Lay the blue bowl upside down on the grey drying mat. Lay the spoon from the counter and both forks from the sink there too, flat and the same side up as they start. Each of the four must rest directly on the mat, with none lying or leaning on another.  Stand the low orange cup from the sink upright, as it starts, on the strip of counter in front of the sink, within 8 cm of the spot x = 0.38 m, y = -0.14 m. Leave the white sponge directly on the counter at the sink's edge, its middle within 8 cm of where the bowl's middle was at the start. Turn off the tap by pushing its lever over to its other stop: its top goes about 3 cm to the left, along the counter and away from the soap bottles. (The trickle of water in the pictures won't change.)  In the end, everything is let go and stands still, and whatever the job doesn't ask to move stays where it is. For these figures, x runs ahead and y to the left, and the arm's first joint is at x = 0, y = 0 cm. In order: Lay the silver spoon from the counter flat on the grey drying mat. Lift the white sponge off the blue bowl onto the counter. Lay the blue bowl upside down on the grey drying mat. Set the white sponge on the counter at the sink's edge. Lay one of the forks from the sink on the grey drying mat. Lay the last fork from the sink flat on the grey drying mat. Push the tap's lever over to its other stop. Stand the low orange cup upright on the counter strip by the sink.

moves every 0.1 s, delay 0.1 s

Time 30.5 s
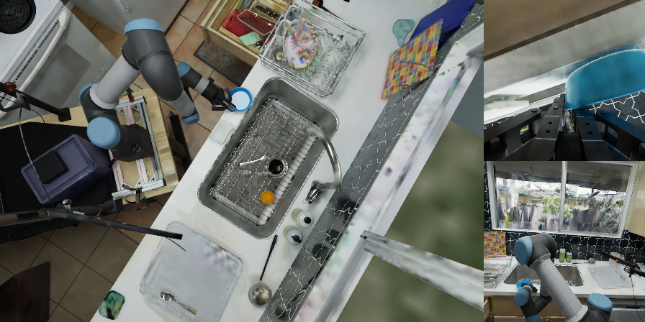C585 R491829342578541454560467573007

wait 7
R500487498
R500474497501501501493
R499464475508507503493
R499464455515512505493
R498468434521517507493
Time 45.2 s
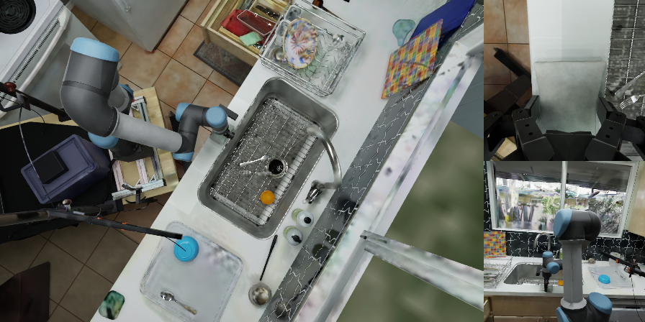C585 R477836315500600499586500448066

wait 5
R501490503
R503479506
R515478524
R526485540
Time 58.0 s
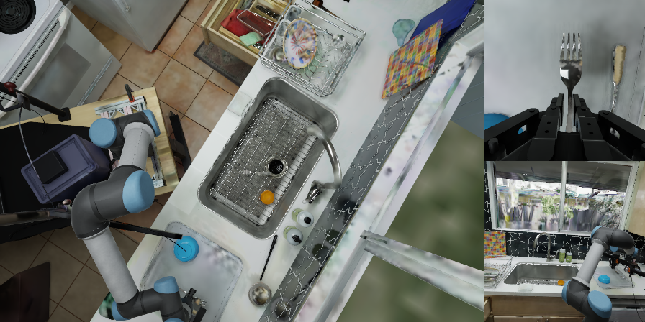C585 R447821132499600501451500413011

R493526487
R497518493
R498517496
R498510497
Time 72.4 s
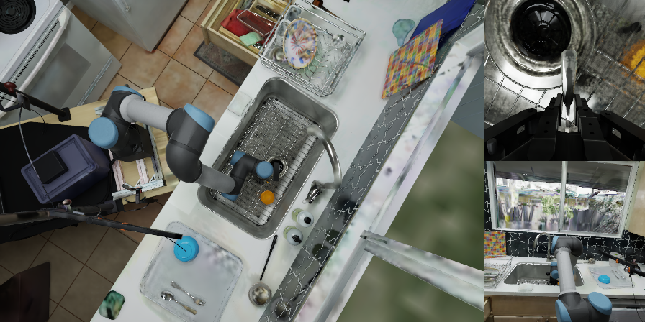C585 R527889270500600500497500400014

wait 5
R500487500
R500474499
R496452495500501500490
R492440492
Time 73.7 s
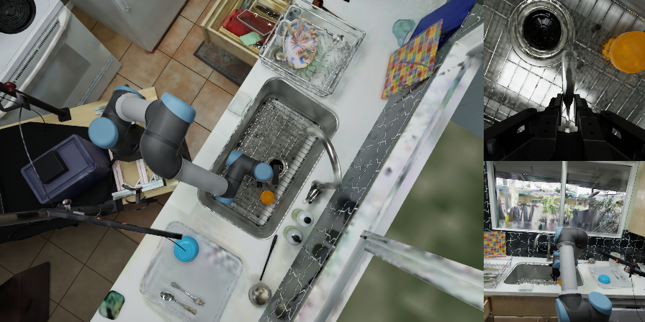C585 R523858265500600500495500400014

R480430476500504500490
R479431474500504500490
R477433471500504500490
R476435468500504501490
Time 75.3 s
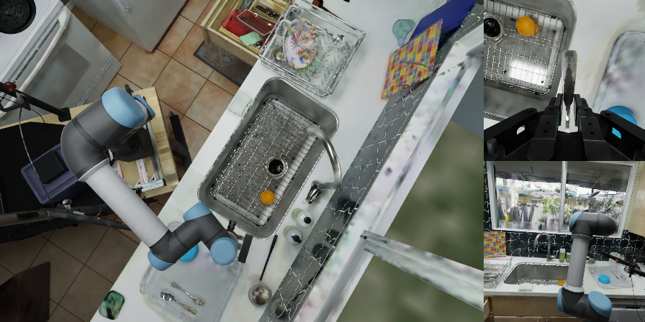C585 R489781202500600500471500404014

R488505424500506500490
R488510424500506500490
R485522427500506500490
R482528429501506500490
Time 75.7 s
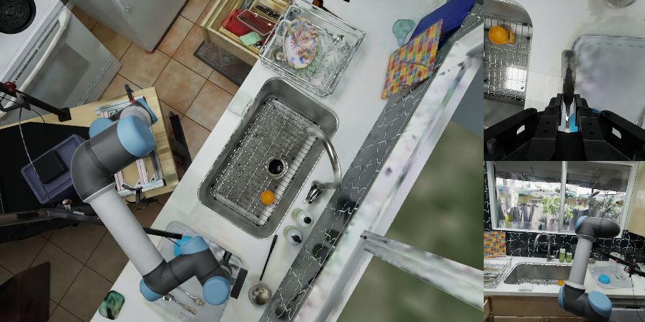C585 R485782174500600499463499407014

R477540436501506500490
R474544441500506500490
R471553450500506500490
R470556454500505500490
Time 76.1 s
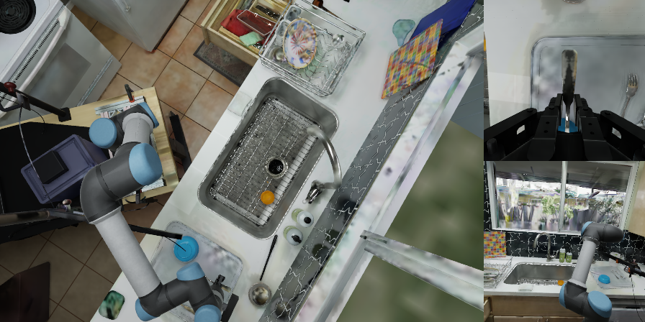C585 R478795152500600500456500410014

R468561462500505500490
R467564466500505500490
R471559476501504500490
R475552481501503500490
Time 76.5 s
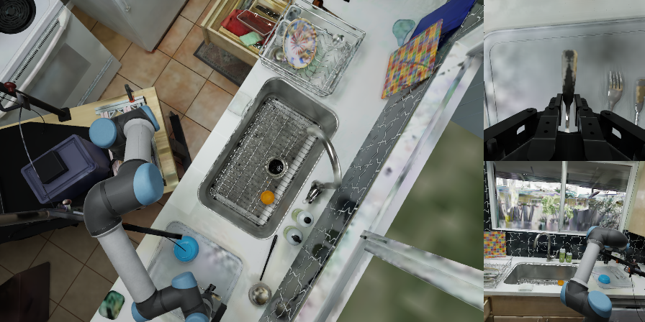C585 R467816138500600499451499413014

R484539491
R490531495
R496523499
R497522499
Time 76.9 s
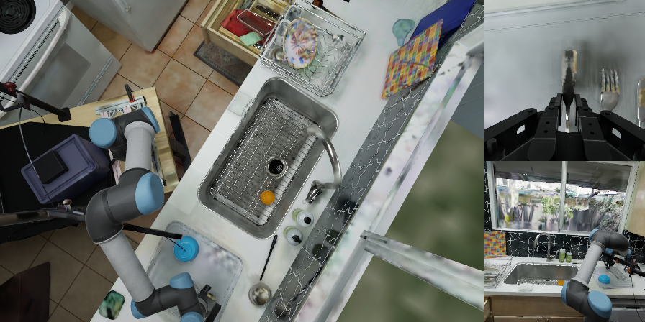C585 R462828134500600499449500414014

R498515500
R499510500
R499505500501501501514
R499505500501501501514
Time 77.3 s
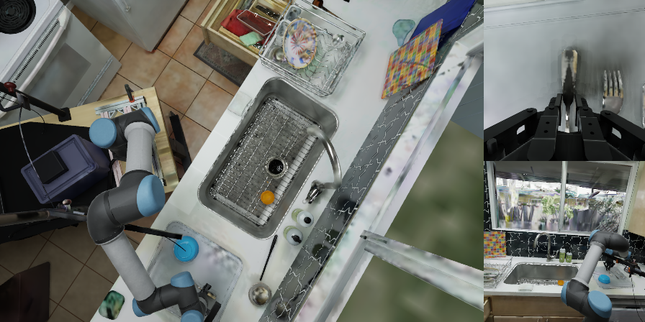C585 R461832134500600500449500414014

R499504500500500500514
R500504500500500500506
R499503501
R499501500
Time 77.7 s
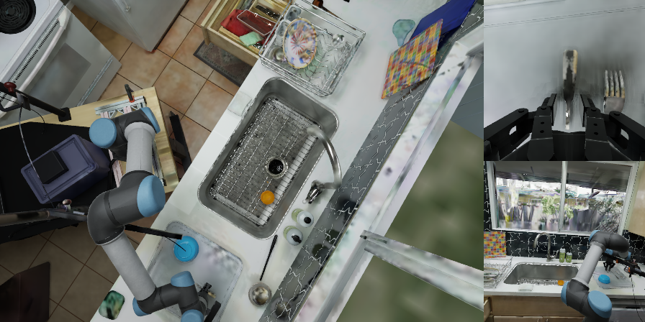C585 R461833134500600500449500414027

hold
hold
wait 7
R500486500
R500473500
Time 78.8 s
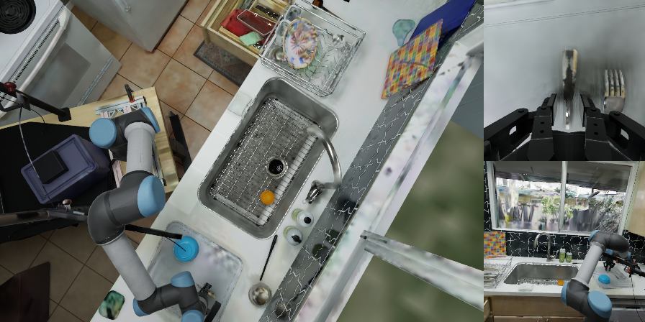C585 R461832134500600500449500414027

R503450505499500498500
R506437509497500496500
R511426518495500492500
R514427524494500491500
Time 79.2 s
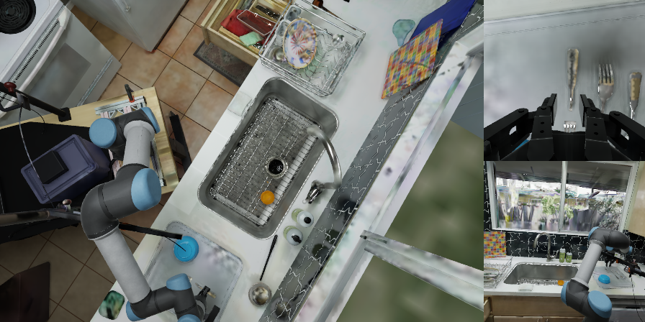C585 R462815136503600498448500414027

R518429532494499490500
R520431535494499490500
R524435541494499489500
R527439545493500489500
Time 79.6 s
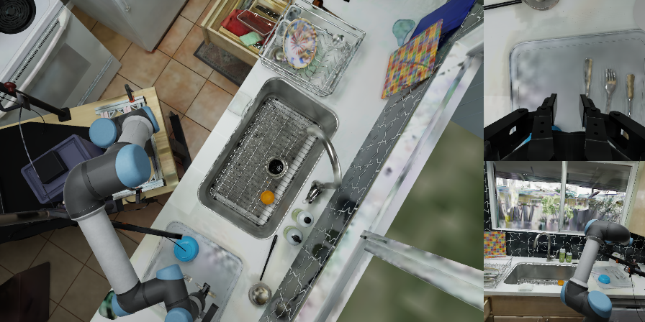C585 R468790147515598491449500414027

R531447552493500490500
R532454556494500490500
R535466562494500490500
R537474565494500490500
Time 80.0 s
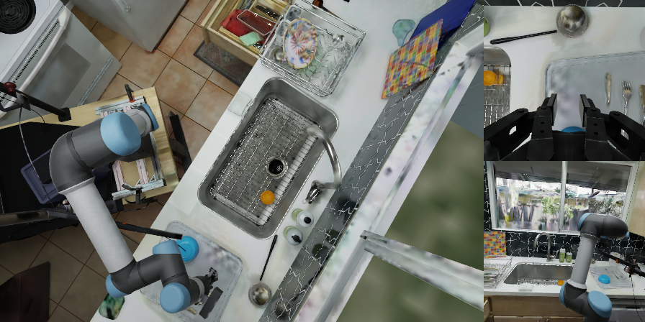C585 R478772165528595483449500414027

R540486568495500491511
R541493568495499492511
R545502567495499492510
R547505565495499491500
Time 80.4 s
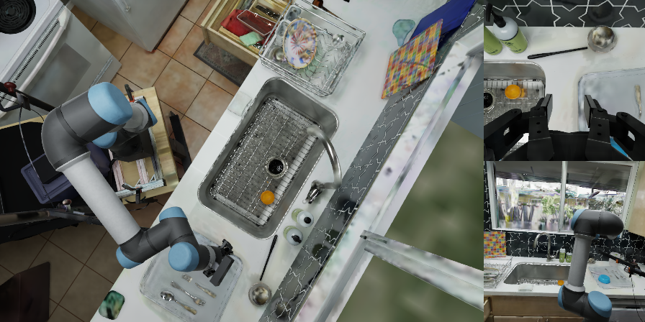C585 R492767189538589477449500414038

R551510561495500490500
R552513558494500490500
R555517554493500490500
R556520552494500490500
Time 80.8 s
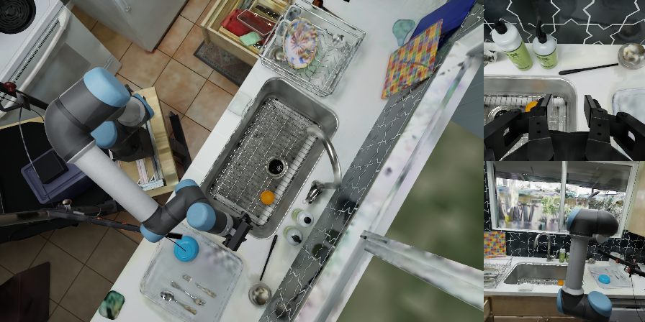C585 R510770211549582470449500414038

R558524548494500490500
R559527547494500490500
R560530543493500489500
R560530541493500489500
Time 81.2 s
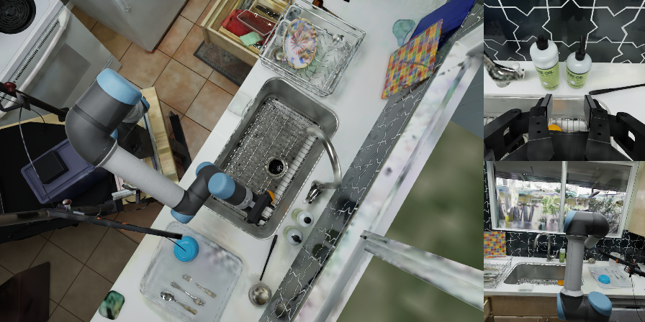C585 R528777226559573465449500414038

R557528536494499490500
R553526533494499491500
R539520523496500493500
R527514516497500495500
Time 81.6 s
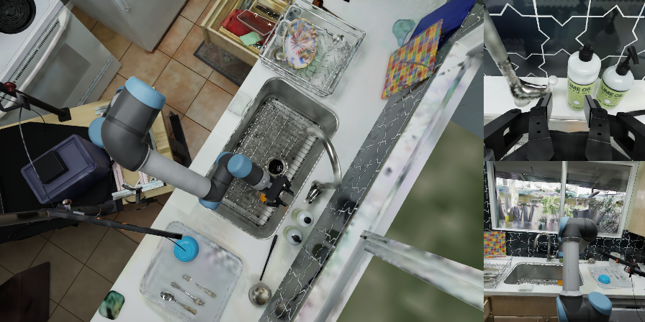C585 R551788241568560459449500414038

R512506507
R506503504
R501501502
R501500502
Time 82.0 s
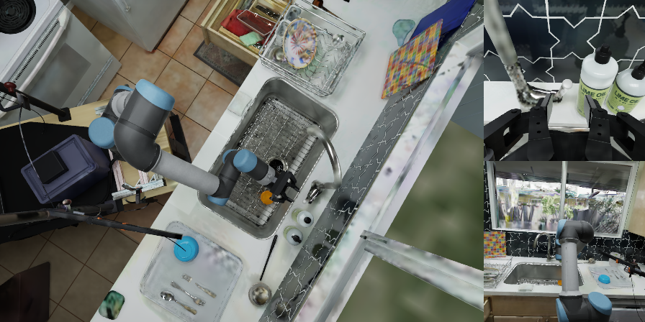C585 R555790243570557458449500414038

hold
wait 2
R508506496
R516512491
R525519486
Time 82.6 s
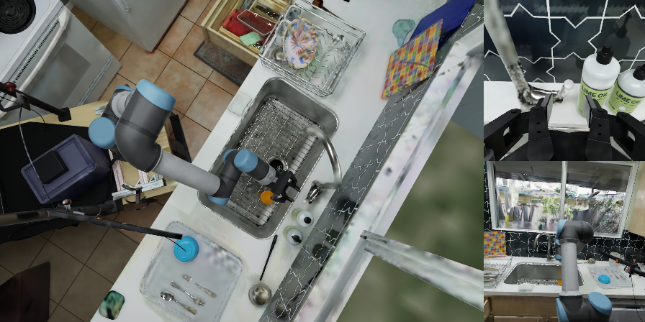C585 R557791243570557458449500414038

R526521485
R523518488
R519514493
R513508501
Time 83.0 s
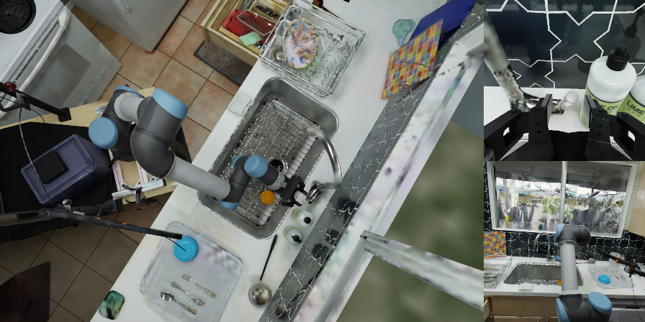C585 R566797239571557458449500414038

R510505506
R506502510
R507502510
R507502511
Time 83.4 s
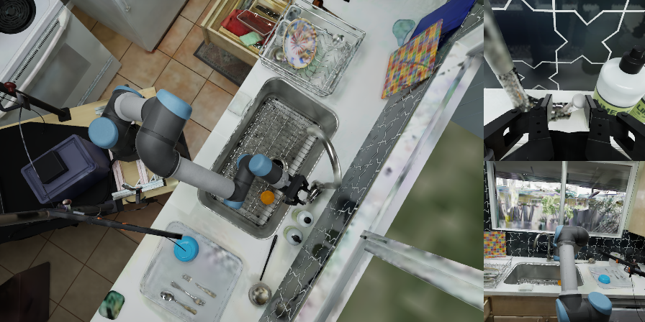C585 R569799241570557458449500414038

R507502511
R506502511
R505502510
R503502506
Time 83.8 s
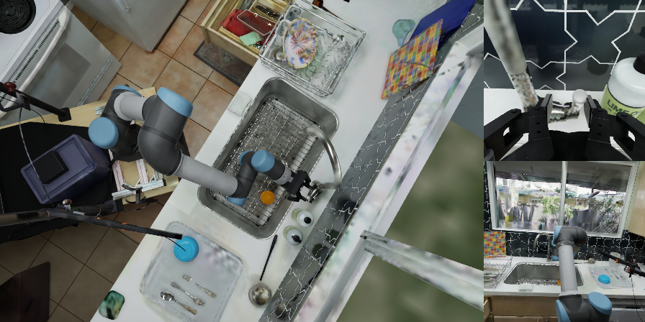C585 R572799245570557458449500414038

R502502503
R502502503
R501502503
R501501503
R501501503
R501501503
R501501503
R492496504
R483490504
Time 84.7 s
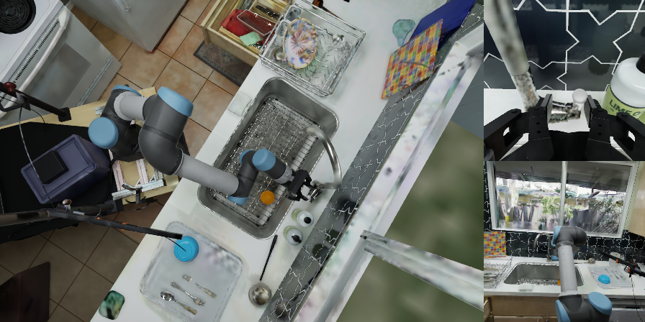C585 R572799245570557458448500414038

R467489510502501502500
R457491514504504503500
R454519508509508508500
R459544499512512511500
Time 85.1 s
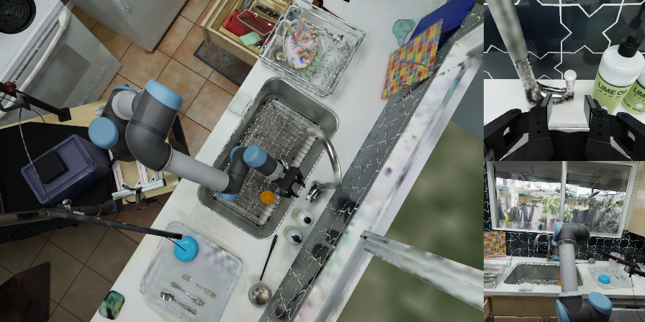C585 R560797248567561458446501416038

R466565492514513513540
R468567492514514513540
R471570492514513513540
R473572492513513513532
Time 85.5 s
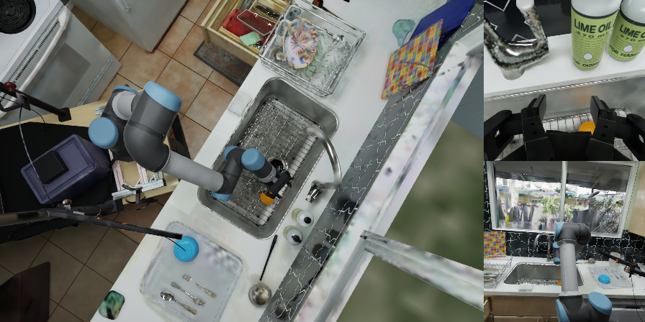C585 R548817246550577460433505426059

R477574492513512512519
R480574492512512512506
R484573493512512512500
R485573494512512511500
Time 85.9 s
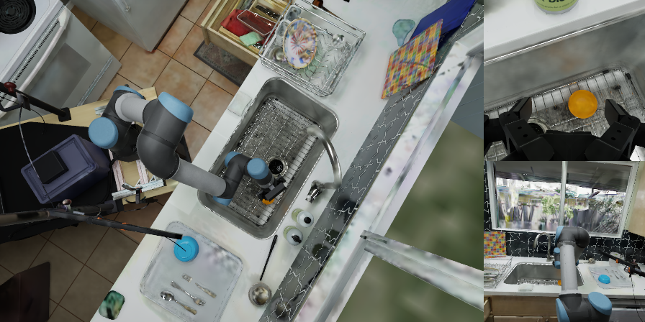C585 R540844244531589467422504438085

R489567494511510510500
R490561494510509508500
R494543495506506506500
R495530497504505504500
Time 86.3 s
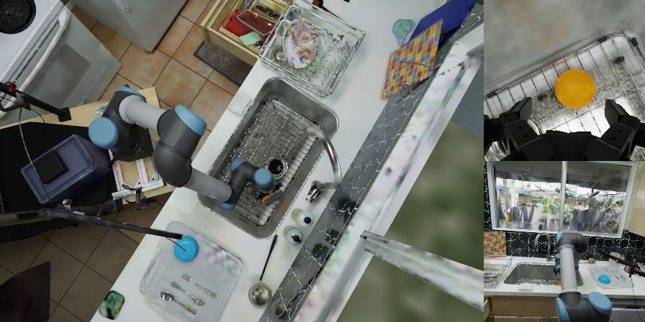C585 R537867242516596476414501448085

R498513498502502502500
R499507499
R499502499
hold
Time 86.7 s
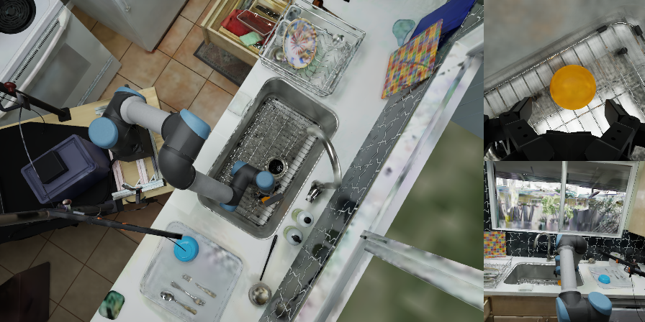C585 R536872242513597478413500451085

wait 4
R499512495
R499523491
R500529489
R501526490500501501500
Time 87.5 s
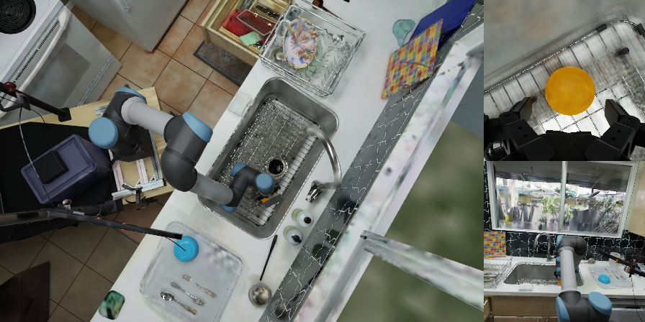C585 R536877240513597478413500451085

R502523492
R503521494
R502519495
R502517495
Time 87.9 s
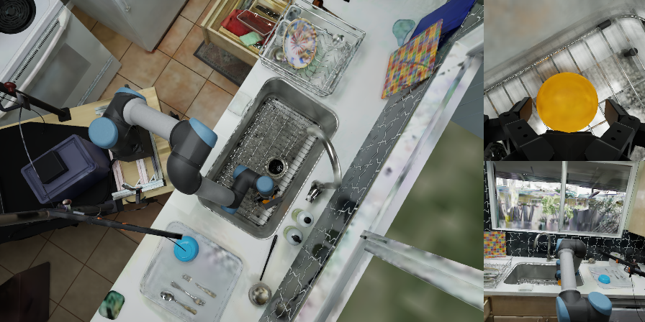C585 R536885237512597478413499452085

R501510497
R502503498
hold
hold
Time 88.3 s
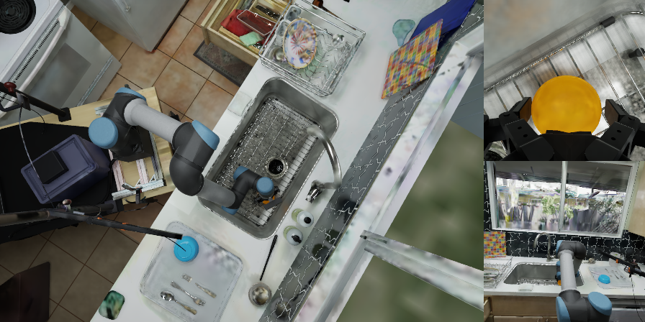C585 R537889236512597478413499452085

R500500500500500499460
R500500500500500499460
R500500500500500500460
R500500500500500500460
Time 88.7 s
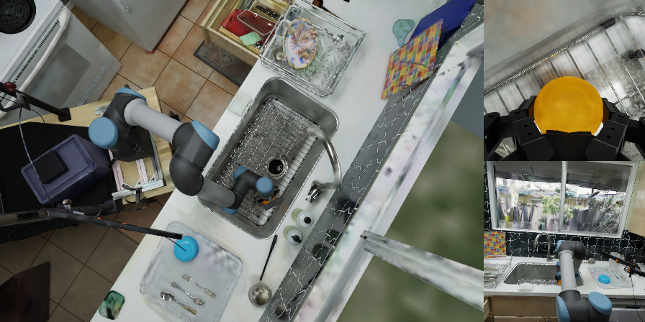C585 R537889236512597478412500452070

R500500500500500500460
R499500501500500500460
hold
hold
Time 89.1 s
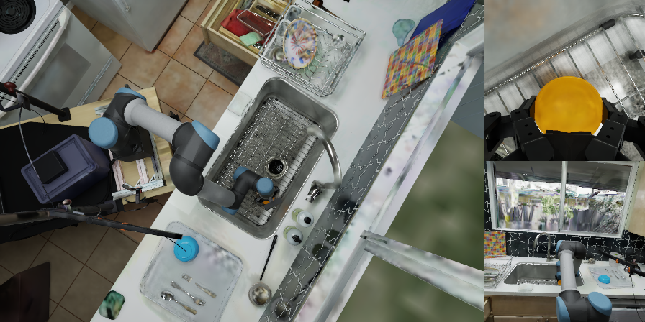C585 R537889236512597478412500452068

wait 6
R498488504
R496476507
R486456516
R479446521
R468439529
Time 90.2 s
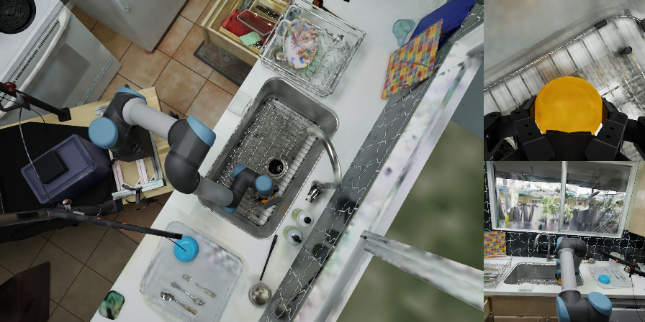C585 R534880239512597478412500452068

R464440531
R459443535
R459445535
R456448537
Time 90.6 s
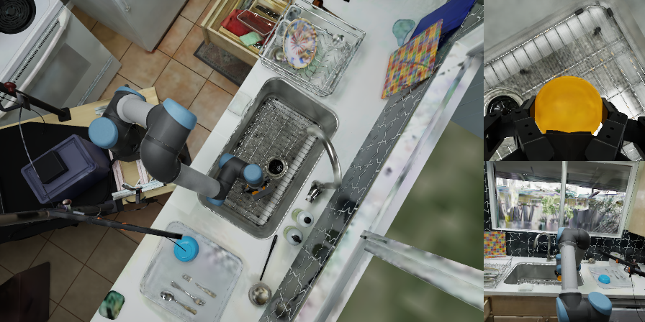C585 R520859250512597478412500452068

R454450539
R452454541
R451457542
R449462543
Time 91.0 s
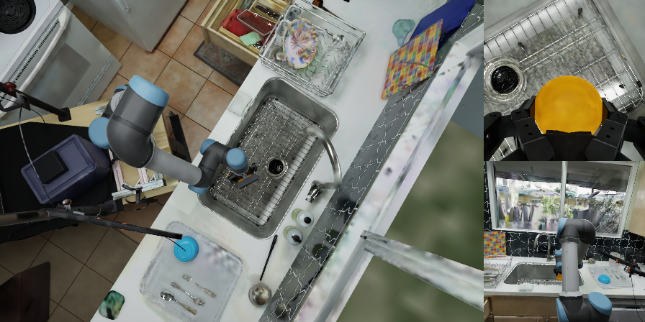C585 R503842264512597478412500452068

R447465544
R445470546
R445472547
R445480547
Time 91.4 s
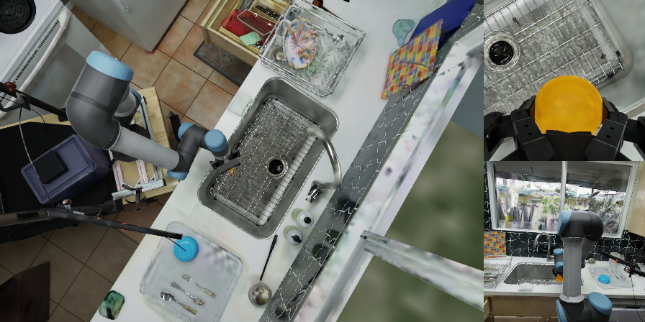C585 R483830279512597478412500452068

R446486546
R462505532
R477519519
R492524506
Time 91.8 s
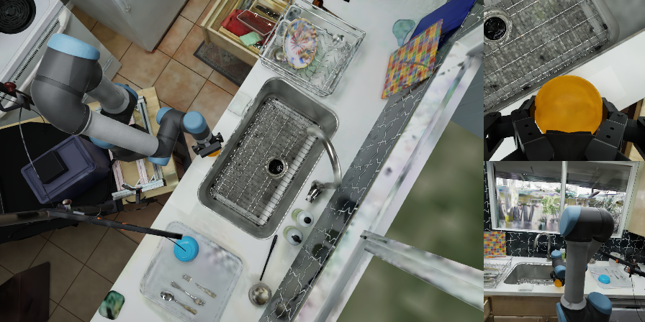C585 R467827293512597478412500452068

R496518504
R500509501
R499504501
hold
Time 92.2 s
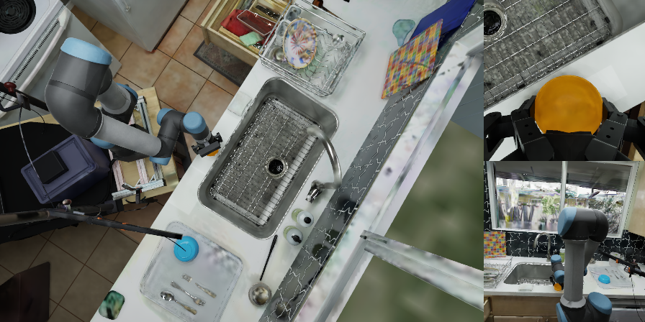C585 R465834294512597478412500452068

hold
R499500501500500500517
R499500501500500500517
R500499500500500500517
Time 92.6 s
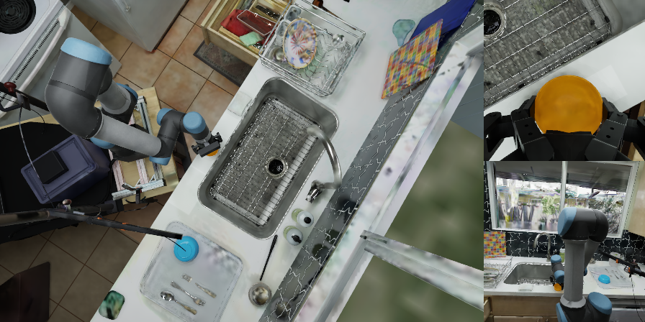C585 R465834294512597478412500452068

R500499500500499500512
hold
hold
hold
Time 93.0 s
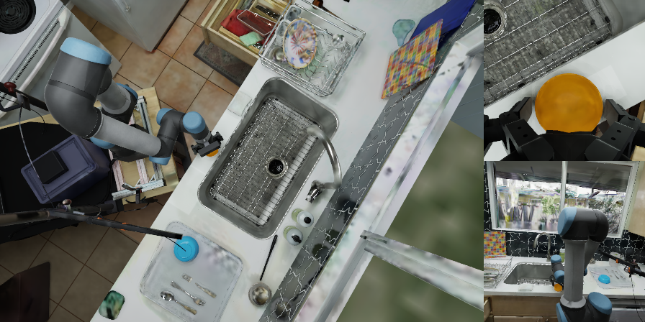C585 R465834294512597478413500451085

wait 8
R499488503
R497476506
R495455511
R494443513
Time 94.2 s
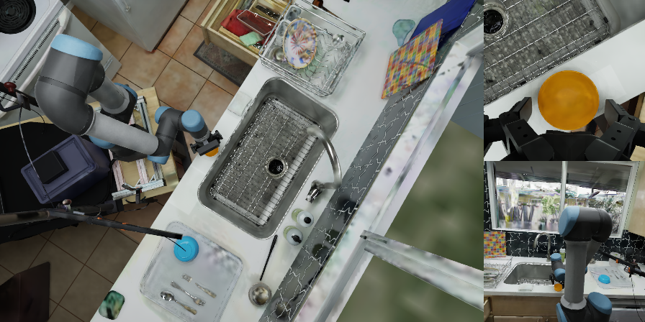C585 R464828296512597478413500451085

R494438514
R494442513
R496458510
R498469507
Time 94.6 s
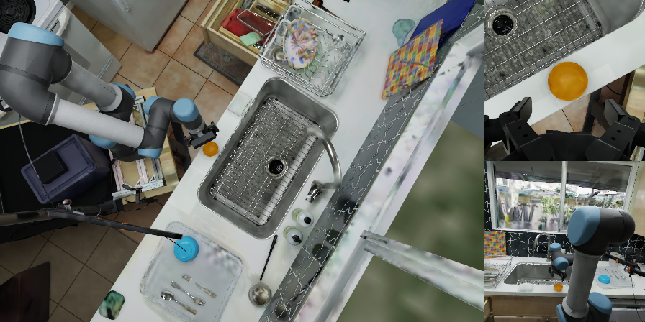C585 R461808300512597478413500451085

R499487504
R500494502
hold
hold
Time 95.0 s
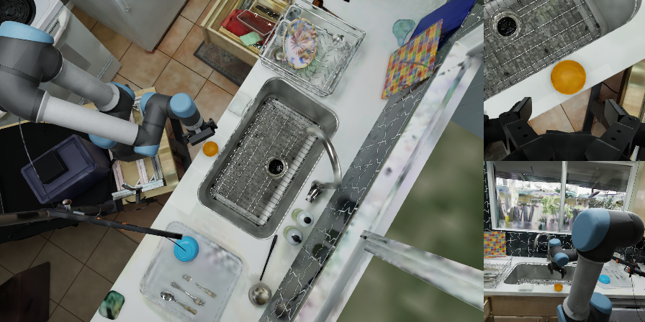C585 R460803302512597478413500451085

hold
hold
hold
hold
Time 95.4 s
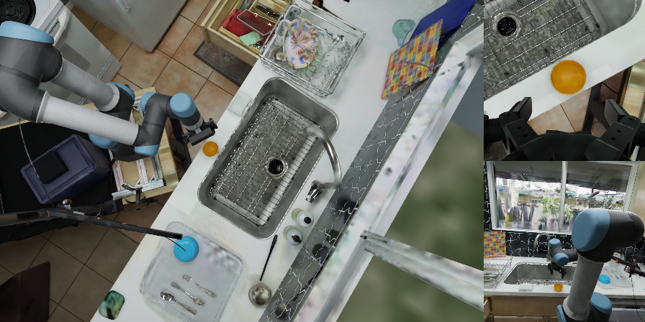C585 R460803302512597478413500451085

hold
hold
hold
hold
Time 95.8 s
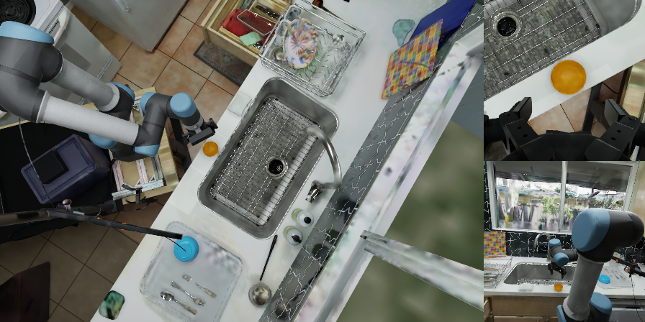C585 R460803302512597478413500451085

hold
hold
hold
hold
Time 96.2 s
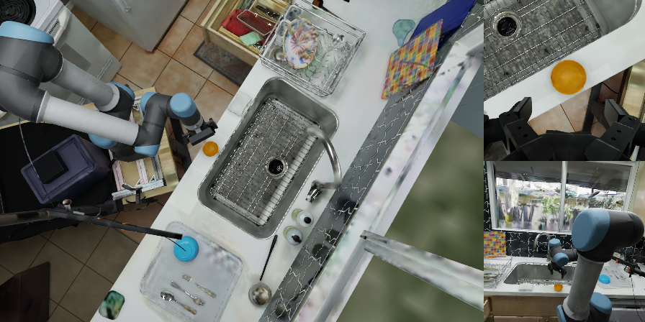C585 R461803302512597478413500451085

done
